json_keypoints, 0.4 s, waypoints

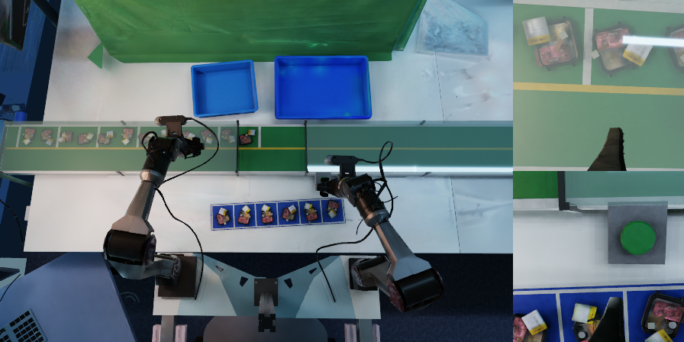R 243 -206 119, 21 8 -97, 2 -100 -8, 63. L 358 250 135, 32 -4 -94, 4 -100 6, 61. Camera 13 2 1231, 24 3 -97, 2 -100 -2
{"right": {"points": [217.3, -215.3, 236.3, 242.2, -164.4, 122.7, 243.7, -246.8, 116.2]}, "left": {"points": [319.0, 255.3, 248.5, 359.5, 209.8, 137.5, 356.4, 290.2, 132.7]}}

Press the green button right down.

{"right": {"points": [240.7, -197.6, 229.9, 247.5, -155.7, 111.1, 248.9, -233.5, 109.3]}, "left": {"points": [355.8, 243.9, 243.3, 379.6, 203.1, 126.8, 375.0, 278.2, 123.9]}}
